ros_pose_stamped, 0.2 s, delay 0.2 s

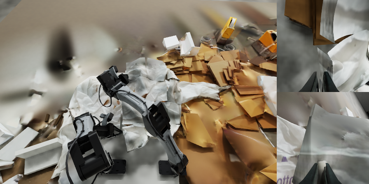R 479 110 222, 86 -37 -36, 2 -67 74, 9. L 163 131 115, 16 -80 -58, 0 -59 81, 9. Camera -93 41 916, 55 -1 -83, 2 -100 2
right_pose: {position: {x: 0.4787, y: 0.1096, z: 0.2216}, orientation: {x: 0.797, y: 0.207, z: 0.447, w: 0.349}}
right_gripper: {position: 0.0086}
left_pose: {position: {x: 0.1631, y: 0.1307, z: 0.1155}, orientation: {x: 0.887, y: 0.036, z: 0.072, w: 0.454}}
left_gripper: {position: 0.0085}

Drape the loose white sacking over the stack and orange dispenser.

right_pose: {position: {x: 0.4826, y: 0.1102, z: 0.2029}, orientation: {x: 0.800, y: 0.205, z: 0.437, w: 0.358}}
right_gripper: {position: 0.0000}
left_pose: {position: {x: 0.1644, y: 0.1280, z: 0.1052}, orientation: {x: 0.880, y: 0.039, z: 0.066, w: 0.468}}
left_gripper: {position: 0.0000}
